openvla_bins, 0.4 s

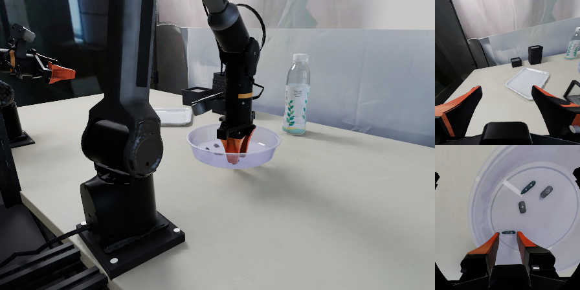R 43 19 686, 0 93 36, 45 -32 83, 39. L -444 -219 875, 63 -7 77, 72 41 -56, 100. Camera 289, 0 -93 -36

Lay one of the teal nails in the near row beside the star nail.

128 135 131 128 128 128 103 128 128 128 128 128 128 255
